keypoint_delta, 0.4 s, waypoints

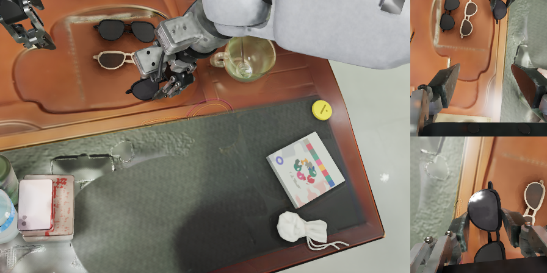R 111 774 378, -24 97 -4, -54 -10 83, 42. L -65 588 362, 35 93 14, 35 1 -94, 64. Camera 857, 26 91 34, 96 -27 0

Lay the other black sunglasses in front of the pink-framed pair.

R453511504461494557521502493 L500500500502500496499500505
